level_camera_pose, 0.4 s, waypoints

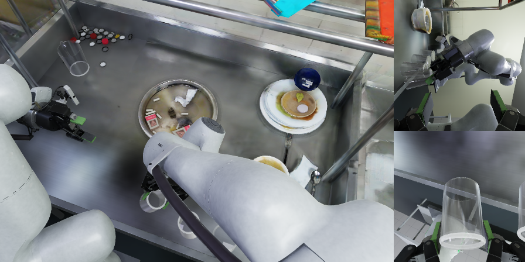R -130 859 299, -50 82 -27, 86 43 -28, 63. L -324 718 467, 94 -1 -34, -1 -100 0, 88. Camera 974, 0 84 54, 100 0 0
R467715325450582473586543472063 L419679367594499466499400500088

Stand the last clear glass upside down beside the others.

R465723323480592467594509467022 L419679367594499466499400500087
